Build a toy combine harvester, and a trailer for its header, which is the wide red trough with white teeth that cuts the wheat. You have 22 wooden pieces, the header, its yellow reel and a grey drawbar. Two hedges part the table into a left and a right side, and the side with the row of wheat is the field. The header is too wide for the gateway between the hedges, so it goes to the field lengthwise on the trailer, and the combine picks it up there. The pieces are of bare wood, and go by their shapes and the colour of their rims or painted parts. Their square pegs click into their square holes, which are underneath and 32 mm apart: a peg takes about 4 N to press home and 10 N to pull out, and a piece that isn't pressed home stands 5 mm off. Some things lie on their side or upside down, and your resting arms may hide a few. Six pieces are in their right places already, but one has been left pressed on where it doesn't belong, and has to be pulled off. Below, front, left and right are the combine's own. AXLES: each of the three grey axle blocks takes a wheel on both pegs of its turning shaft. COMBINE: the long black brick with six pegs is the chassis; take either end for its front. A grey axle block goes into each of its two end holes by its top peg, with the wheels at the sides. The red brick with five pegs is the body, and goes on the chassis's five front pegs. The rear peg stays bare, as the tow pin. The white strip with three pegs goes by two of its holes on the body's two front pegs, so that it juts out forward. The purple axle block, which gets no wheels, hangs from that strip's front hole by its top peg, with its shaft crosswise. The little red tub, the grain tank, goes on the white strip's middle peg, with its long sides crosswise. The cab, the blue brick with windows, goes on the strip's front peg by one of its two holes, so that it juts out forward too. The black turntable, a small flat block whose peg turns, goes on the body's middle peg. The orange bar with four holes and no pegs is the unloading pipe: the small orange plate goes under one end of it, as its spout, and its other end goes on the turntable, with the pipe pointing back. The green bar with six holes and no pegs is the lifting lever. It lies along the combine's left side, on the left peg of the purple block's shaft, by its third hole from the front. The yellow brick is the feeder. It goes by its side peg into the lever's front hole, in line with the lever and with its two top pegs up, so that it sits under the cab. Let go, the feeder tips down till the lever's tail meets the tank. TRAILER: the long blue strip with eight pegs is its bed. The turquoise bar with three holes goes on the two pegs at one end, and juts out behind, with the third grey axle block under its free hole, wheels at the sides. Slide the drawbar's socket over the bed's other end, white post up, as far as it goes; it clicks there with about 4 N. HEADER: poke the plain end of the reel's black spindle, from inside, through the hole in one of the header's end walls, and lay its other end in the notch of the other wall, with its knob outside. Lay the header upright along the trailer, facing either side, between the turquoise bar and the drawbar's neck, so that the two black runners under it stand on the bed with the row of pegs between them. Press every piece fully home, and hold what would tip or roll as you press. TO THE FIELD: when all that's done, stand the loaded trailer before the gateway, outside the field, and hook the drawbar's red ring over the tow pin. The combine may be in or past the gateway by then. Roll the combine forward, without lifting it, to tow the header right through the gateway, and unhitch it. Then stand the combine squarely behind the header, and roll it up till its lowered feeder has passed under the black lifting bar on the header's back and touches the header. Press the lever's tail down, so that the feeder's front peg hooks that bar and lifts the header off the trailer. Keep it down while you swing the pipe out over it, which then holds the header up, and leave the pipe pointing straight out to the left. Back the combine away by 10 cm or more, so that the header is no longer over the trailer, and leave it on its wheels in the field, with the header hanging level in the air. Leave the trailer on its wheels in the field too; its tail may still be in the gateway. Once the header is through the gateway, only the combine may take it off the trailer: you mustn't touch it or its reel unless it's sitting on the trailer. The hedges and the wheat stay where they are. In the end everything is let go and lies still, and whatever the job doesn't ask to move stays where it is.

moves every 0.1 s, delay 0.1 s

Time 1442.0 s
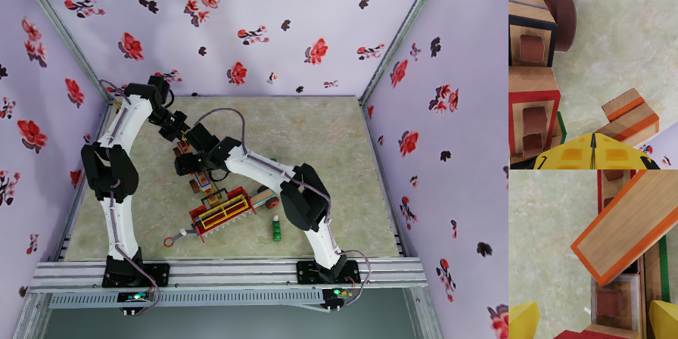C561 R449697364445580525580541545075 L448694391550586503561462569000

L510509500495498501500
L509509501496498501500
L507509502496498501500
L505509502496498500500
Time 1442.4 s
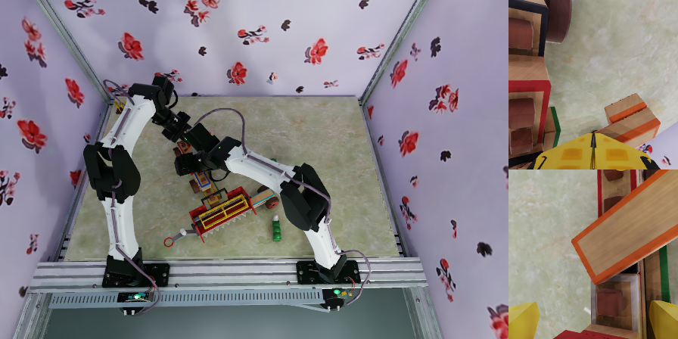C561 R449697364445580525580541545075 L450694390550587502561463570000

L504509503497499500500
L503509503497499500500
L503509503497499500500
L503509503497499500500
L503509503497499500500
L503509503497499500500
